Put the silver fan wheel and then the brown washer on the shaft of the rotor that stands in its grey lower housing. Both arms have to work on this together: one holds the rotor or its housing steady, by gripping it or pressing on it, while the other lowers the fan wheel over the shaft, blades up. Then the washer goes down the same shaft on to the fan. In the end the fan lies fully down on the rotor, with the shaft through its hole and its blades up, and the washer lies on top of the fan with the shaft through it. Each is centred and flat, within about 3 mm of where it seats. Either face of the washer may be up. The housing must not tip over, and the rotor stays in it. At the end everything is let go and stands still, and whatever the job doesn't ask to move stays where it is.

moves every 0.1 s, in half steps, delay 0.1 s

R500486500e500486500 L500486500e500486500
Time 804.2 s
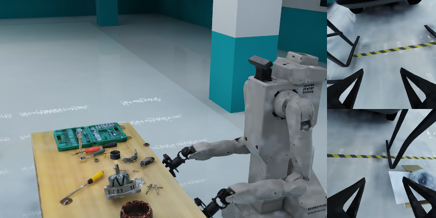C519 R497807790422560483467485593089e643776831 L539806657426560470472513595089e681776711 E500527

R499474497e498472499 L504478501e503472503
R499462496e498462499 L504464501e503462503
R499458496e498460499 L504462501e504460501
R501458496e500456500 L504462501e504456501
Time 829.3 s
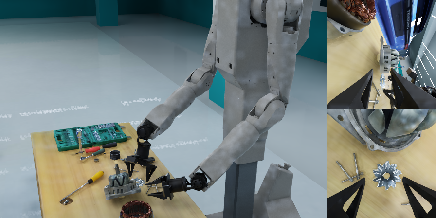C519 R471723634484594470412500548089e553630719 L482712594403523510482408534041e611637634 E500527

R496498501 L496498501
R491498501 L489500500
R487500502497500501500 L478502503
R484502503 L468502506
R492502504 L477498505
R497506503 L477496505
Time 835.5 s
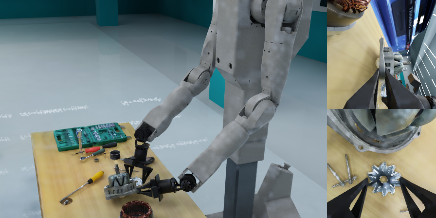C519 R468725634483594469413500549075e549629719 L471715596403523510481408535014e600635631 E500527

R500408500496500501490
R500400500491500501490
R491402495481502500490
R484410490473504499490
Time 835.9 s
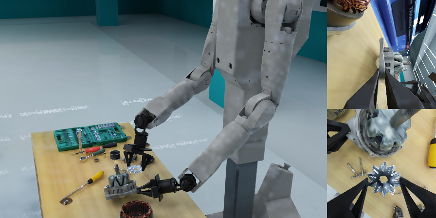C519 R468708634483592465413502549075e552631726 L471715596403523510481408535014e600635631 E500527

R476420490465506498490
R477426486461506497490
R479430482461506497490
R478430478463506498490
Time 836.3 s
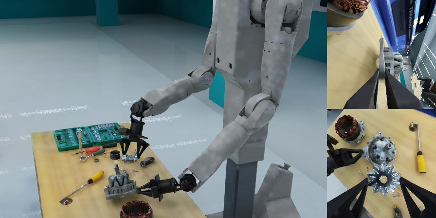C519 R463694632482583448415513551075e554632731 L471715596403523510481408535014e600635631 E500527

R466440469469504498490
R455454465477502498490
R466468469486500497490
R466472463491500501490
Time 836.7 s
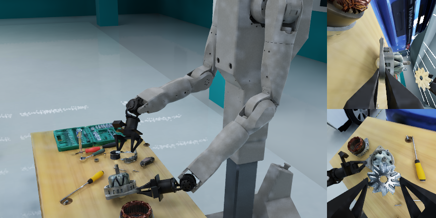C519 R456686630481572433417525550075e553632730 L471715596403523510481408535014e600635631 E500527

R466480465493500502490
R471492469
R477492475
R486494478
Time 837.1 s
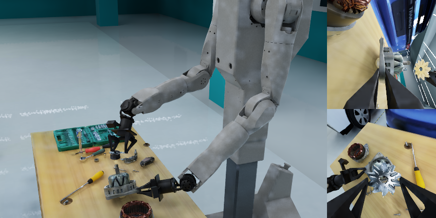C519 R450685624481570431417526549075e548630725 L471715596403523510481408535014e600635631 E500527

R494498481
R498500482
R499502485
R498496487e487492500
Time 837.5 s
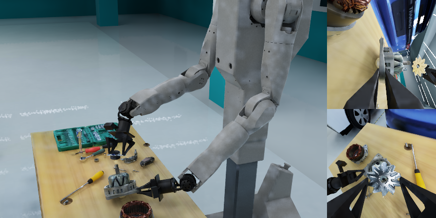C519 R448687622481570431417526549075e545628722 L471715596403523510481408535014e600635631 E500527

R501496485e487492502
R500498487
R496496494
R497494497
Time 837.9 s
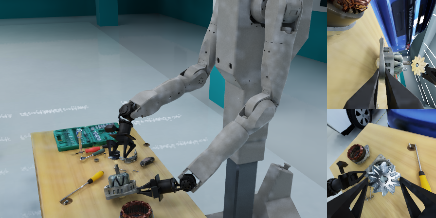C519 R450688619481569430417527548075e544628722 L471715596403523510481408535014e600635631 E500527

R499490497
R498490495
R498490495
R499490497
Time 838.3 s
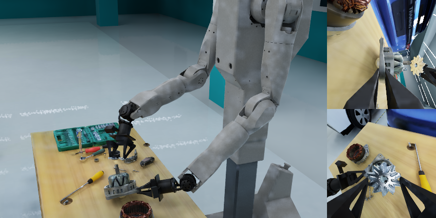C519 R449689619481569430417527549075e544628722 L471715596403523510481408535014e600635631 E500527

R498492499
R501494498
hold
hold
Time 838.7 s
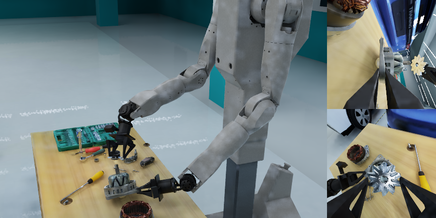C519 R449688619481569430417527548075e544627722 L471715596403523510481408535014e600635631 E500527

R500502500
R501506498
R499510496
R500512494
R502512494
R503508491
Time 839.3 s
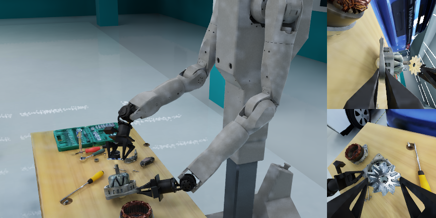C519 R448691620481569430417527549075e543627721 L471715596403523510481408535014e600635631 E500527

R503506491
R501502492
R499498496
R501496496e494496506
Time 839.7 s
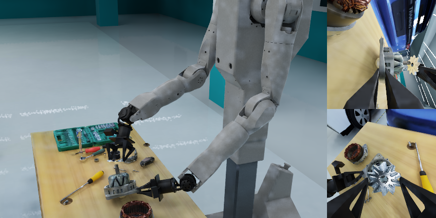C519 R449692619481569430417527549075e543627720 L471715596403523510481408535014e600635631 E500527

R501498496
hold
R497498501
hold
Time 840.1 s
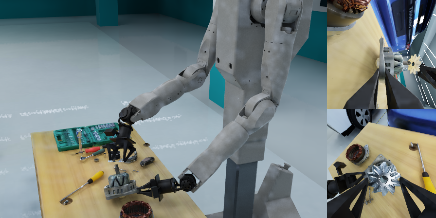C519 R449691617481568429417528548075e543627720 L471715596403523510481408535014e600635631 E500527

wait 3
R502500501
R502500501499500502490
R504502499501500503490
R507506498503500503490
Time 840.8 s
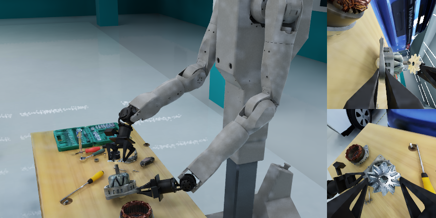C519 R449691617481568429417527548075e543627720 L471715596403523510481408535014e600635631 E500527

R508506496
R508504496501500504490
R506504496
R506508494e497496503
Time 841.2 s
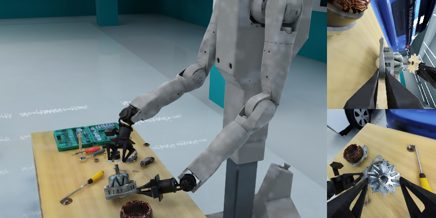C519 R448692617478568430416524549075e543627720 L471715596403523510481408535014e600635631 E500527

R506512494e493494502
R506514496503498499490
R504516499505498498490
R505520498
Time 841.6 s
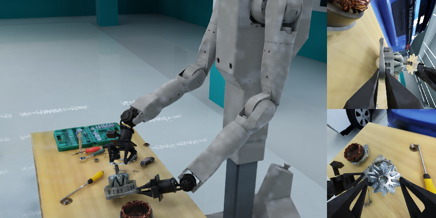C519 R450693615479568429416524548075e542626720 L471715596403523510481408535014e600635631 E500527

R504524499
R503520497
R506516489
R505512491
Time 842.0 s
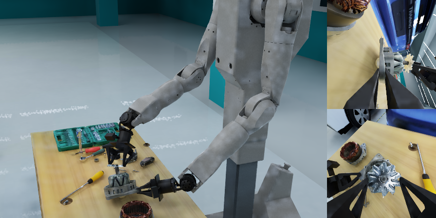C519 R449697616479569430416523548074e541625719 L471715596403523510481408535014e600635631 E500527

R506510494
R505506498
R505504498
R505502498
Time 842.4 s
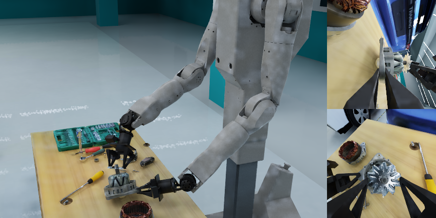C519 R449698615479569431416523549074e540625717 L471715596403523510481408535014e600635631 E500527

R507504498
R506504500
R506504500
R504502499
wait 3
R503502499503498492490
R501504496506496487490
R506512496509492480490
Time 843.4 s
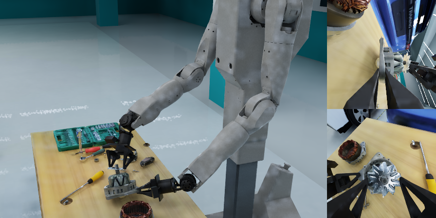C519 R449699615481571432416524548074e539624716 L471715596403523510481408535014e600635631 E500527

R505512493510492478490
R499508491509494480490
R497504490507496486490
R497504490506496489490
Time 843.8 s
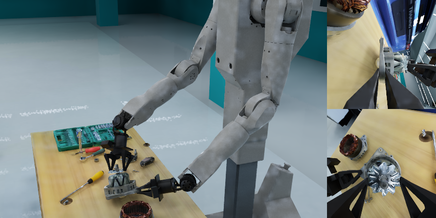C519 R450702613495577436417533546074e532618710 L471715596403523510482408536014e600635631 E500527

R499500491502498494490
R500500494
R498498495e489492500
Re490492503
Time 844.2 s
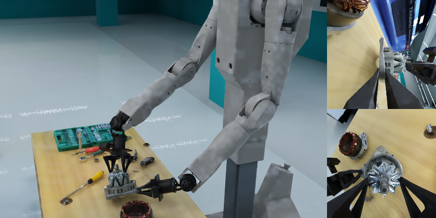C519 R450703612499579438418535546074e529615706 L471715596403523510481408535014e600635631 E500527

hold
R499494497
R499494497
R498494499
R498496499
hold
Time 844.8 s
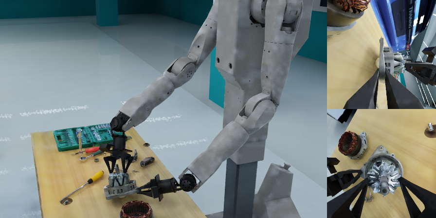C519 R450704612499579438418535546074e528614707 L471715596403523510482408536014e600635631 E500527

hold
hold
hold
R500498500500500500515
R500496500500500500515
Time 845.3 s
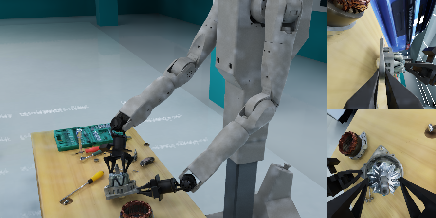C519 R450704612499578438418535546074e528614707 L471715596403523510482408536014e600635631 E500527

R500494500500500500513
R499494502
R495478507
R492464516
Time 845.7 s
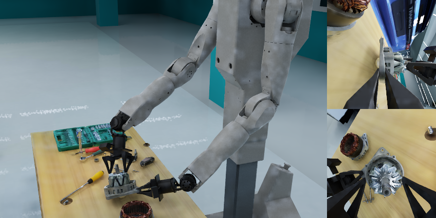C519 R450702611499578437418535545087e528615707 L471715596403523510482408536014e600635631 E500527

R491450537502502501500
R491444556504504499500
R499462576506508500500e518532589
R505482584508510501500e525530587
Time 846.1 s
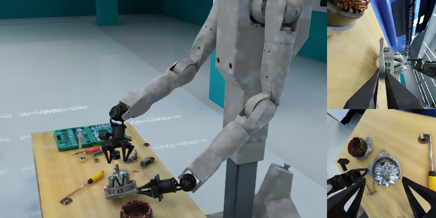C519 R450692615499578438418535545087e530619716 L471715596403523510482408536014e600635631 E500527

R511494578508508501500
R519502574509510499500
R521504575509512499500
R525504574509512499500
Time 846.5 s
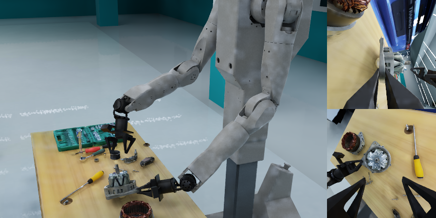C519 R450689633493582443422531554087e536625732 L471715596403523510482408536014e600635631 E500527

R520506547504506499500
R522510548504506499500e516506550
R519512566509510499500e496496583
R513506585510510501500
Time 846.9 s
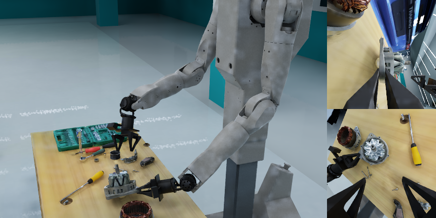C519 R456691641491584446426531560087e542628741 L471715596403523510482408536014e600635631 E500527

R498506571508508501500
R497506569508508501500
R513510566508510501500e504490567
R527510569508508501500
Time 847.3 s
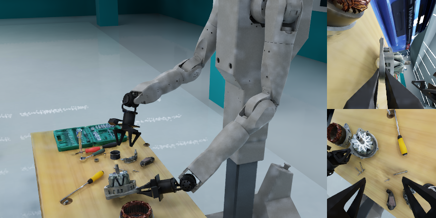C519 R454691654486586451430526566087e540627754 L471715596403523510482408536014e600635631 E500527

R517512555506506500500
R513514560509508499500e510490550
R517510567509510499500e509488558
R515504577508510501500
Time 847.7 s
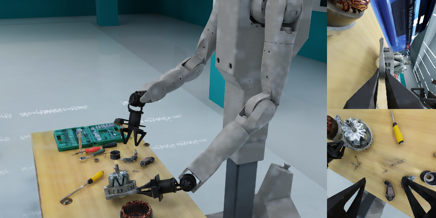C519 R461694665485588455434525571087e545627764 L471715596403523510482408536014e600635631 E500527

R500502559508508503500
R520512553507506498500e507486547
R526514560507508498500e507480558
R524508572508510501500
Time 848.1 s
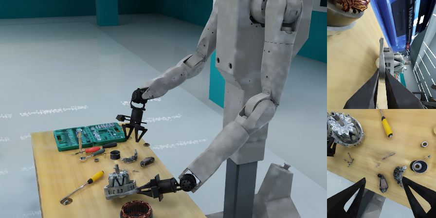C519 R462694676482590460439521576087e547625774 L471715596403523510482408536014e600635631 E500527

R507508564508508501500
R513510560507506498500e502476549
R521512560507508498500e501472558
R517506574510510501500
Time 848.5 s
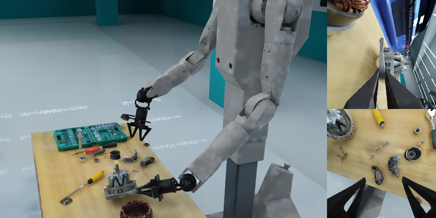C519 R467697687481592465444519580087e550622783 L471715596403523510482408535014e600635631 E500527

R497500563509508503500
R510504556506508500500e496470547
R524510559506508500500e497464556
R523508574508508501500
